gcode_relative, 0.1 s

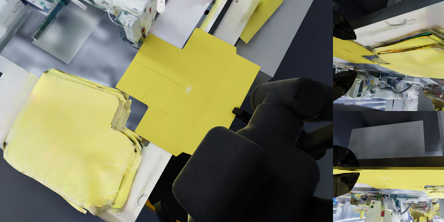R 13 -309 48, 93 -14 -34, 34 -1 94, 10. L 101 168 108, 82 -49 -30, 34 0 94, 57. Camera 161 22 1145, 10 -17 -98, -87 -50 0

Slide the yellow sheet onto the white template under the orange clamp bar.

T1 G91 G1 X-0.4 Y-6.0 Z-0.4 A-0.5 B-0.1 C-0.3 S0.0
T2 G91 G1 X0.0 Y0.0 Z0.0 A0.0 B0.0 C0.0 S57.6
